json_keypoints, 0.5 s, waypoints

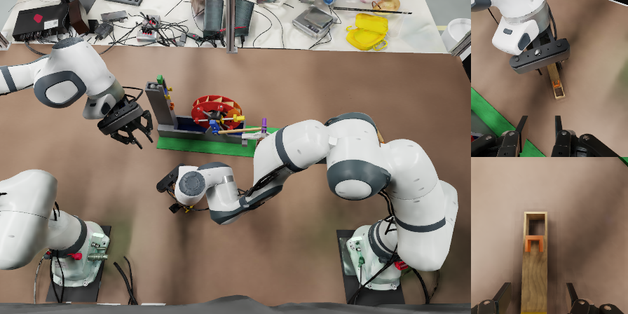R 151 170 33, 18 20 -96, 73 -68 -1, 64. L 269 278 277, -26 -33 -91, -53 83 -15, 35. Camera -186 -5 1092, 45 -1 -90, 1 -100 2
{"right": {"points": [130.2, 146.1, 148.8, 120.6, 199.2, 33.7, 182.3, 141.7, 32.9]}, "left": {"points": [300.3, 317.6, 385.7, 254.4, 301.4, 272.7, 283.8, 255.4, 280.8]}}

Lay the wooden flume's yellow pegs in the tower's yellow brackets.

{"right": {"points": [133.4, 158.4, 132.4, 127.1, 213.7, 18.2, 188.8, 156.7, 18.0]}, "left": {"points": [300.2, 317.3, 385.7, 254.2, 301.0, 272.7, 283.4, 255.2, 280.7]}}
